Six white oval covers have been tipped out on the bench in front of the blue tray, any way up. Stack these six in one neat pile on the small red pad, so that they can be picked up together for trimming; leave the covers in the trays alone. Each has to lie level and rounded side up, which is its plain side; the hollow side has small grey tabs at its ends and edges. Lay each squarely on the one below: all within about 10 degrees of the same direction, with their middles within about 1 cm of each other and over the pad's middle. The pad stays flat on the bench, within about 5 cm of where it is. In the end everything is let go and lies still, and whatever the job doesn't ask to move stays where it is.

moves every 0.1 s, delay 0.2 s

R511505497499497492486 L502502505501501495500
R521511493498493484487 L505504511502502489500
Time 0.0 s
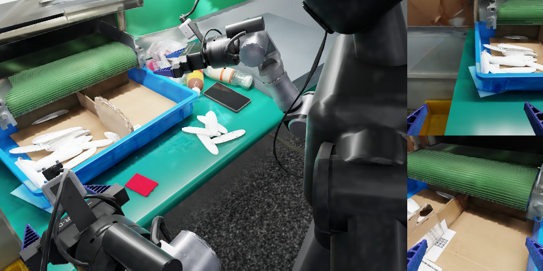C541 R465607455406524524525501597104e575631425 L434608327426524563565499576103e535617251

R525507494499493483479e499481537 L505504513501503488493
R525508494499493483485e499479537 L505504513501503488493
R525509494499492483478 L505505512502503488491
R524509494498493483485 L505504512502503488495
R524511494498493482479 L504504511501503487493
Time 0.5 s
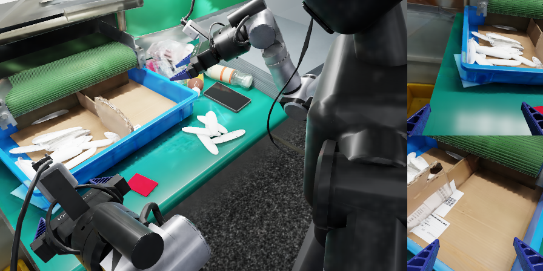C541 R476613451415551512513499599075e574624438 L437610332435536567566484573096e528613251

R523512493498493482486e501472532 L504504511501503488495
R521512493498498484484e506473530 L503504510502502488494
R521514493498502486491 L504504509502502487500
R517514491497509491495 L503503508501503488494
R515513493497516494500e511485515 L503503508501503488495
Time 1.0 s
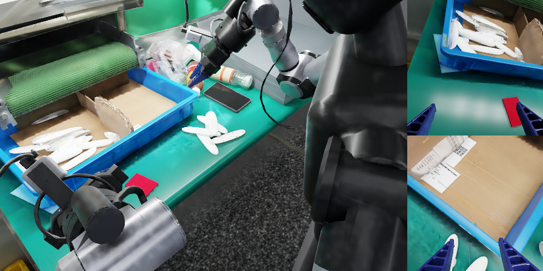C541 R488619447433575502504501600046e573612451 L440613338448547571564466569086e518609251

R514512491497517495500e509482516 L503503508502503487493
R513511491497517496500 L502503507502503487495
R510510492497517496500 L501503506501502488494
R509510493498518495500e495473514 L502503506501502488500
R508509493498518495500e491468514 L503503506502502487493
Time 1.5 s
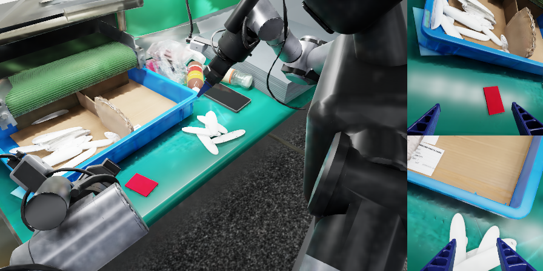C541 R496626443444582514534507594044e575604458 L442614342464555575558450564076e510604253

R507508493497517496500 L502503506502502487495
R507507494497517496500 L502502505502503488493
R507507496497518495500e485471506 L502502505502503488500
R506506497497519495500e484471504 L501502505501502487494
R505506497497519495500 L501502505501502487500
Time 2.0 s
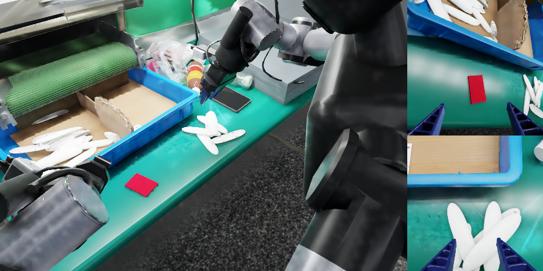C541 R500631439458587525565509576044e570592462 L444615345481558579548435560066e503601257

R505506497497518495500 L501501504502503488494
R504505497497518496500 L501502503502503487495
R504504498497519496500e486481497 L501502504502502487493
R504504498497519495500e486482497 L501501504502502487495
R502503499497519496500 L502501504502503487494
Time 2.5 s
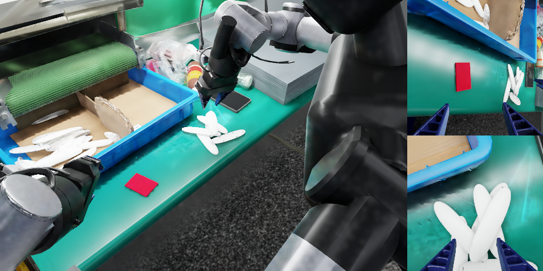C541 R503634437474591531586507551044e562582462 L445616347497559581535425556058e496599263

R502503498496518496500 L501501504502503487500
R503503498496519495500e490489496 L501501504502502487493
R503503499497519495500e490488496 L501501503502502488495
R500501499498511498500 L501501502501501493500
Le497494500
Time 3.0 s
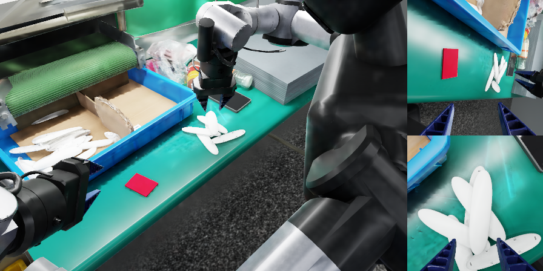C541 R505636436495595530599501514044e556576460 L446616349515554583518416551047e490596270

Le499494497
hold
hold
hold
hold
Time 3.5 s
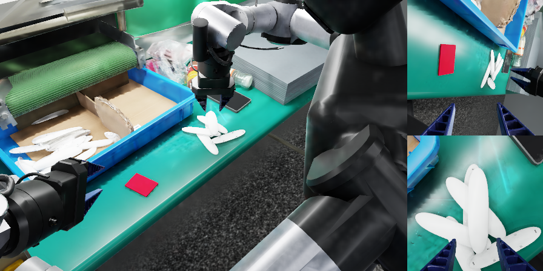C541 R505636435498596529600500508044e555575459 L446617350518553583514415551046e489595271

R501511502501500500500
R502521504
R505527504502500499500
R504526504e502497502
R503523503e502491502
R502518507
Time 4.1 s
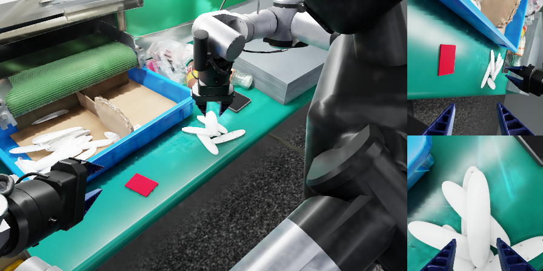C541 R506644437497595530600501508044e556577460 L446617350518553583514415551046e489595271

R501513505
R501510504
R500505502501500500474e499492500
R501503501501500500474e499491500
R501499502501500500485
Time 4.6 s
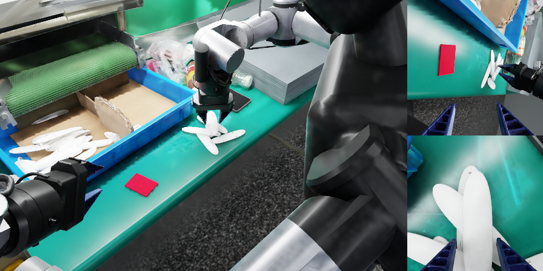C541 R506651438497595531600500508039e557576460 L446617350518553583514415551046e489595271

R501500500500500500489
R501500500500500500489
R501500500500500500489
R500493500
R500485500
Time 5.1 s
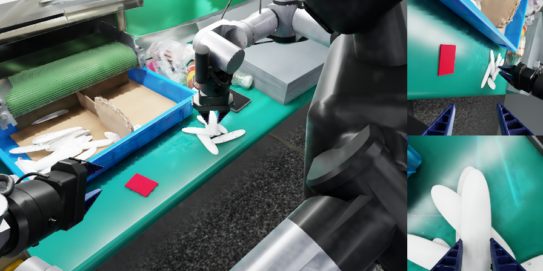C541 R506651439497595532600500507030e557573461 L446617350518553583514415551046e489595271

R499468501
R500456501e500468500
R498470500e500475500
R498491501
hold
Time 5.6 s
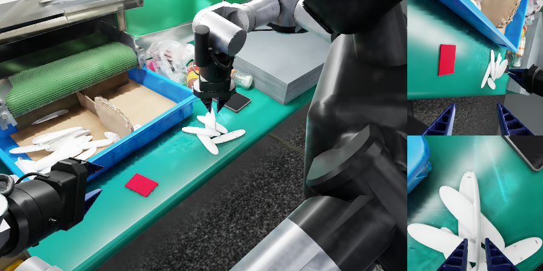C541 R506638439498595531600500507019e557566461 L446617350518553583514415551046e489595271

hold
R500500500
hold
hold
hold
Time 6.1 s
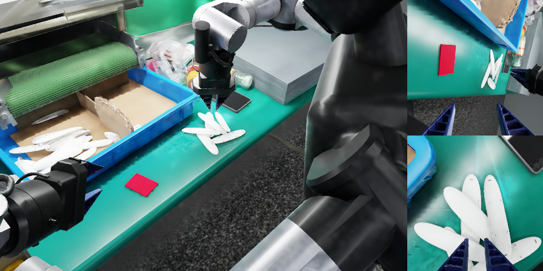C541 R506637439497595532600500507019e557564461 L446617350518553583514415551046e489595271

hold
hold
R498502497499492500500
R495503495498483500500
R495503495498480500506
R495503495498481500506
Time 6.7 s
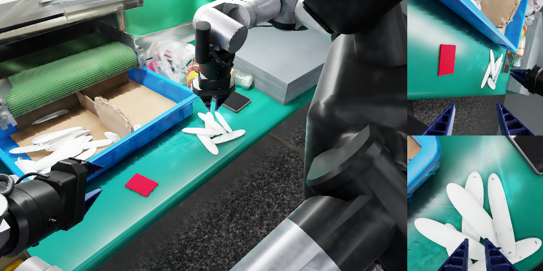C541 R505638438495595530599500516019e557564461 L446617350518553583514415551046e489595271

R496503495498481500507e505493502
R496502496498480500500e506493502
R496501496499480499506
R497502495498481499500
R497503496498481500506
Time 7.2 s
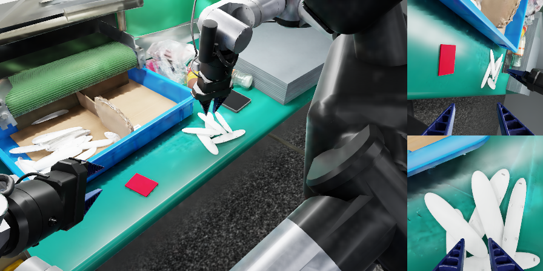C541 R503639435485596523586501551027e560563463 L446617350518553583514415551046e489595271

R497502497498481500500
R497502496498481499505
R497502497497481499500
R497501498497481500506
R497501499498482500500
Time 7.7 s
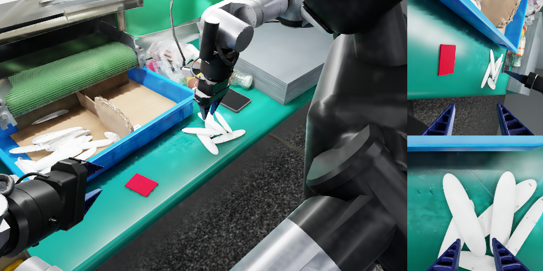C541 R501641433480597513561502579035e563563464 L446617350518553583514415551046e489595271

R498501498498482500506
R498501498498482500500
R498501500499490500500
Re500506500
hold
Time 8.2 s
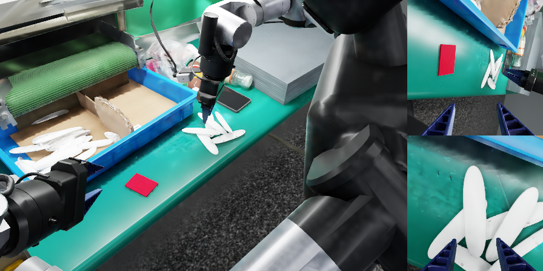C541 R500642431478598502531505595043e565564465 L446617350518553583514415551046e489595271

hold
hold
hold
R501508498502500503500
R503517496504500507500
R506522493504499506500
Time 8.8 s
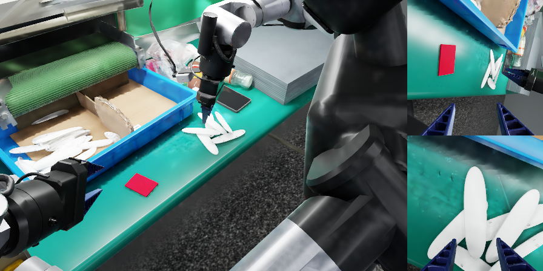C541 R500642431477597502531505595043e566566465 L446617350518553583514415551046e489595271

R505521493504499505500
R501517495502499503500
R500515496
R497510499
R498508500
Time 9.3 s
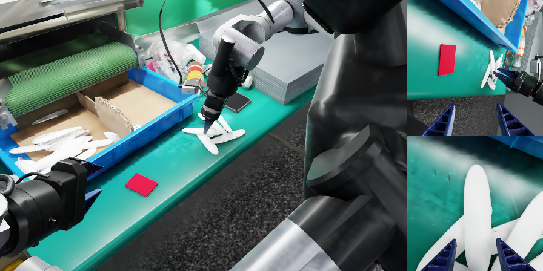C541 R500651430468594508530502595043e567570466 L446617350518553583514415551046e489595271

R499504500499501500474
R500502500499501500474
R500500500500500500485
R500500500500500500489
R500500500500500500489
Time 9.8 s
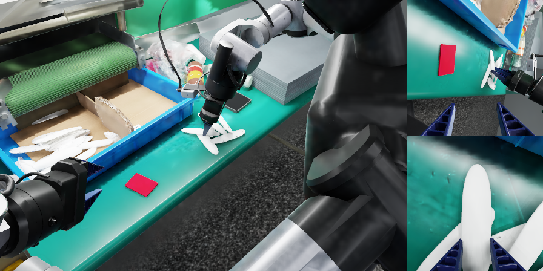C541 R499654430468595508530502595030e566571465 L446617350518553583514415551046e489595271

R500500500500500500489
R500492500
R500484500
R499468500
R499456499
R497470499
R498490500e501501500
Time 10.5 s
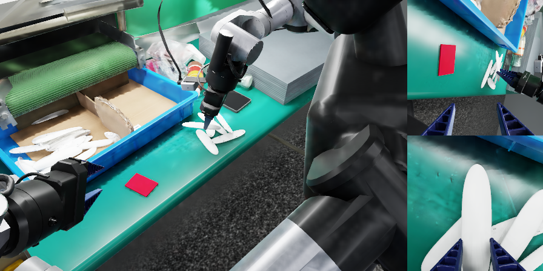C541 R500645430469595508531502595030e567568466 L446617350518553583514415551046e489595271

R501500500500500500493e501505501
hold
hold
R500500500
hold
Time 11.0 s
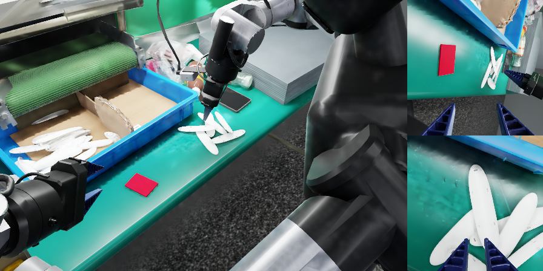C541 R499640430468595508531502595019e567566466 L446617350518553583514415551046e489595271

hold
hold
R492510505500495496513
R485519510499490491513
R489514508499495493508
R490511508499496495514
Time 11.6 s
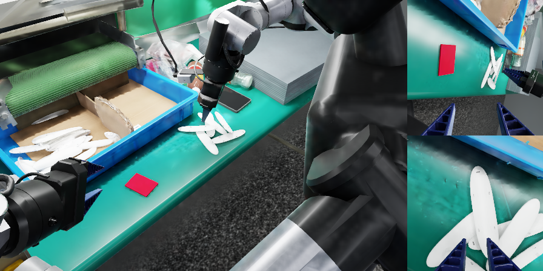C541 R497642431472596506524501597026e565567465 L446617350518553583514415551046e489595271

R490514507499493494513
R490515509500495494508
R494508505500498497500
R497507503
R498509502
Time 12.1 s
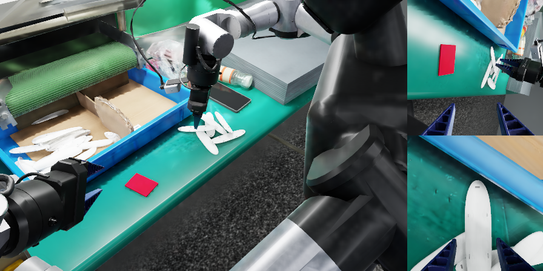C541 R492649434481598502514500599043e559571462 L446617350518553583514415551046e489595271

R498510501
R498508501
R498508501
R499505501
R499505501
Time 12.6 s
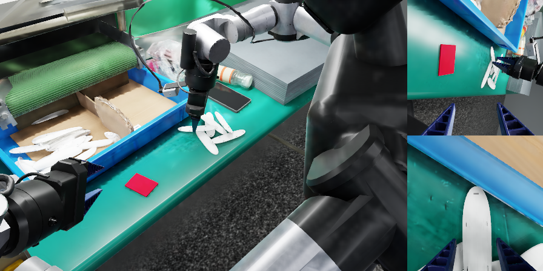C541 R491653435481598502514501599044e557573461 L446617350518553583514415551046e489595271

R499507501
R500506501
R500503501500500500474
R499501501500500500474
R500501500500500500484
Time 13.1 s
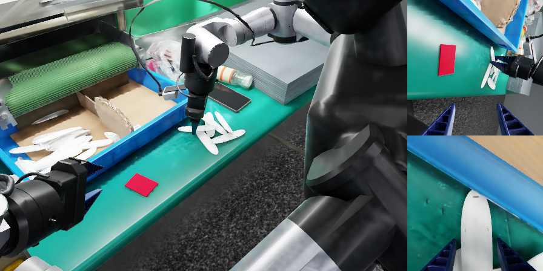C541 R491655435481598502514501599039e557574461 L446617350518553583514415551046e489595271

R500501500500500500489
R500501500500500500489
R500501500500500500489
R501501500
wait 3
R501493500
R502485499
R501467499
R500454498
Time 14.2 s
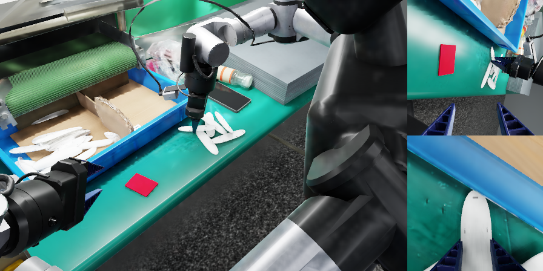C541 R491654435481598502513501599030e557573461 L446617350518553583514415551046e489595271

R498468499
R498488499
hold
hold
hold
